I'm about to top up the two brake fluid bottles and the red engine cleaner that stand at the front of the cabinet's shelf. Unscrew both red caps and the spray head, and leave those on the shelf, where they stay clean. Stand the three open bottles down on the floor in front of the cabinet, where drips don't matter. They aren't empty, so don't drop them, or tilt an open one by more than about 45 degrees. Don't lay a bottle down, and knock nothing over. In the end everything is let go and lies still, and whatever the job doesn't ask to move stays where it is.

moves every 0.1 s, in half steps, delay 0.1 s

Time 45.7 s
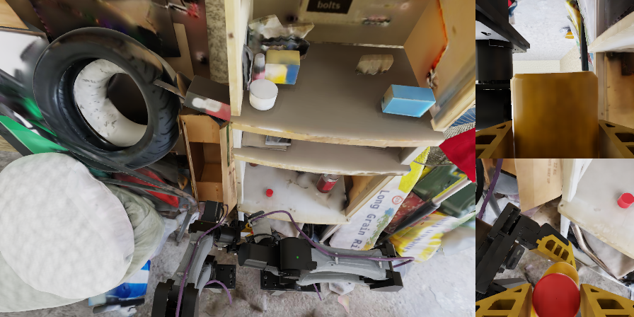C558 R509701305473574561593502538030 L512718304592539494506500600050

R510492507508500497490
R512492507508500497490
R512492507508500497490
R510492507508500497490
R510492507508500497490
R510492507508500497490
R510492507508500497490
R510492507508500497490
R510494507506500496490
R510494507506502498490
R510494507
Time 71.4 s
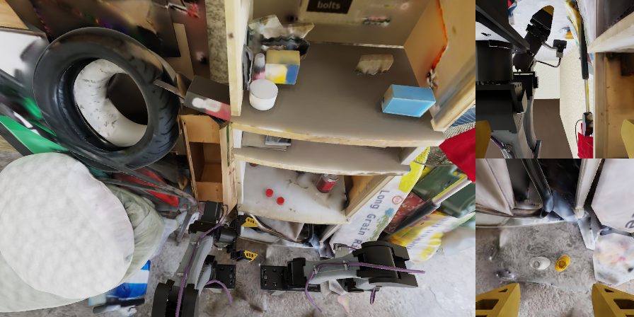C558 R591772298501584554598509483047 L512718304592539494506500600091

R432346519506498529500
R442344532514508523500
R455340543519518517500
R464344558527530510500
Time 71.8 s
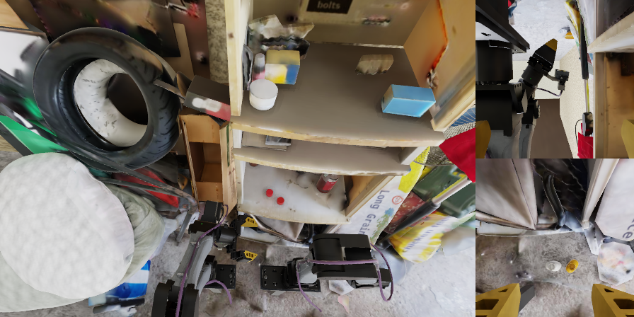C558 R587748301500582558598513483047 L512718304592539494506500600091

R471348568534538504500
R477366571536546499500
R483382571536552497500
R489396563538562495500
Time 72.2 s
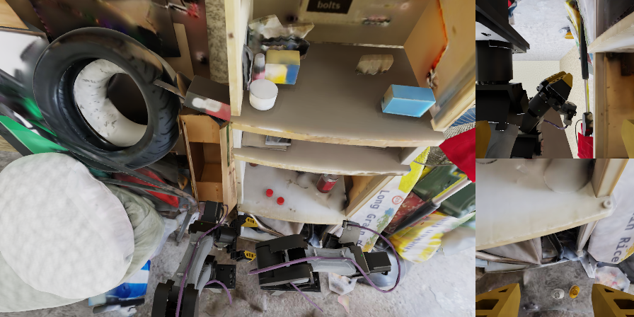C558 R584724311515571569595509469047 L512718304592539494506500600091

R502404556541572491500
R523408540536576477500
R540404527533580464500
R547408517531576460500
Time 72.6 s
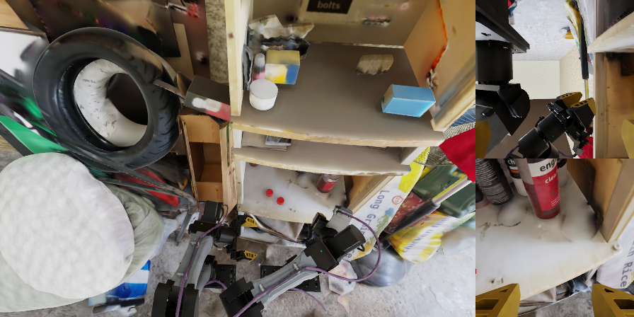C558 R576710322532556576589510455047 L512718304592539494506500600091

R549404514533570454500
R547396513539568455500
R541388515545564455500
R533374518555564458506
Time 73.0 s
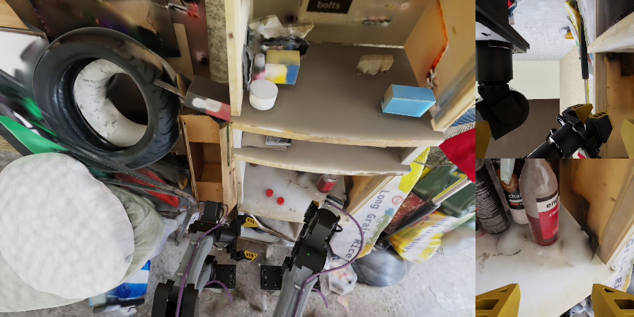C558 R572703330549544575583503444047 L512718304592539494506500600091

R529368518563568462506
R520368528568562469505
R512366533572556475500
R513382539564542479500
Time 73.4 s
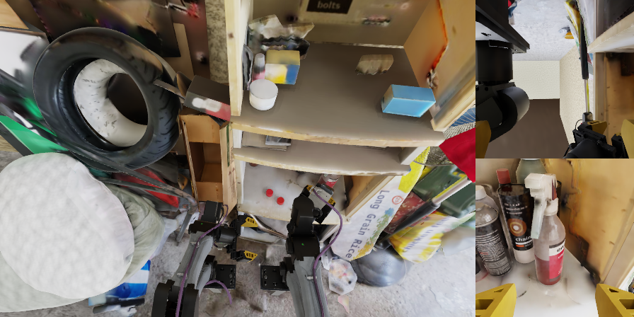C558 R568692340563523574576499435053 L512718304592539494506500600091

R509400545555526482500
R521422540543520483500
R526438534535516485500
R533470518517518489500
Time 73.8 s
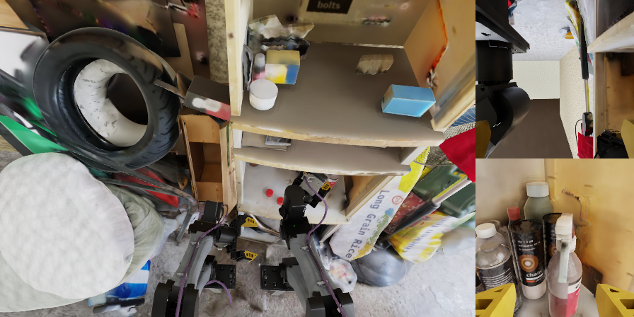C558 R567687351569509572572501431053 L512718304592539494506500600091

R538494507505518492500
R528488496504516494500
R519476493508512495500
R513462491514510495500
